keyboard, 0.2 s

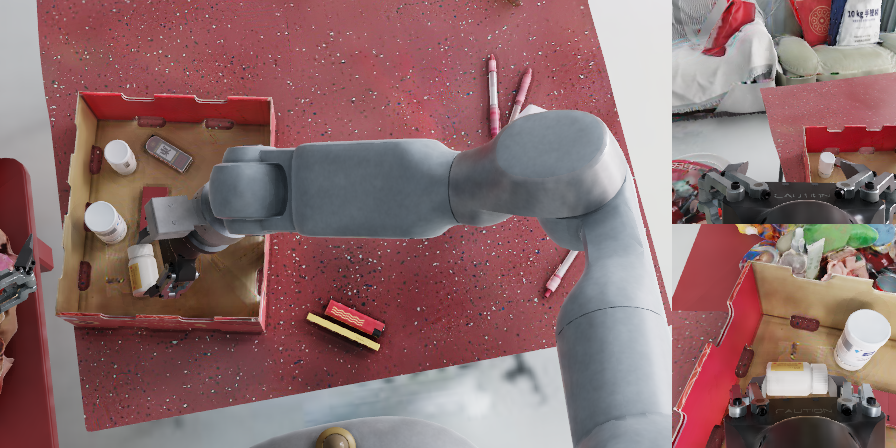R -253 1255 253, -56 82 -12, -22 0 98, 64. L -385 1038 251, 5 56 82, 100 0 -6, 101. Camera 1279, 0 97 24, 100 0 0

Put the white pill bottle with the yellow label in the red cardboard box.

R> z9
